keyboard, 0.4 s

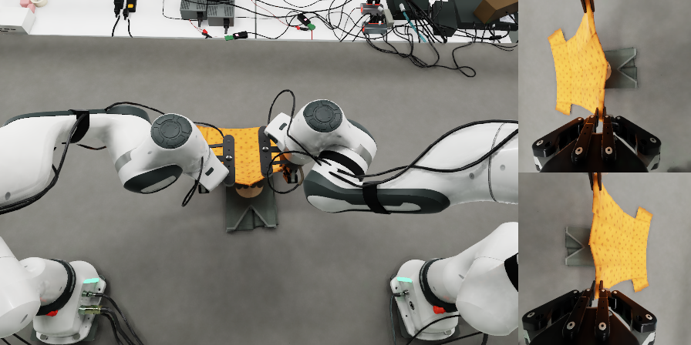R 96 824 361, -10 99 13, -9 -14 99, 11. L -119 831 335, 7 99 14, 5 14 -99, 12. Camera 1023, 3 92 39, 100 -3 0

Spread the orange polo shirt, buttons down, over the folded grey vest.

R> d1 f30 s31 k2 x11 L> d3 f30 s31 k2 x11
